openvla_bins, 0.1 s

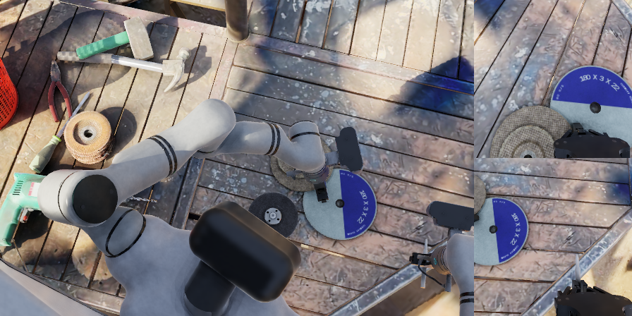R 416 232 1299, 3 22 98, 98 17 -7, 9. L 204 73 1411, 23 32 92, 13 93 -36, 0. Camera 1360, 0 -36 -93

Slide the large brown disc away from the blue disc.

128 128 128 128 128 128 0 127 127 128 128 128 128 0
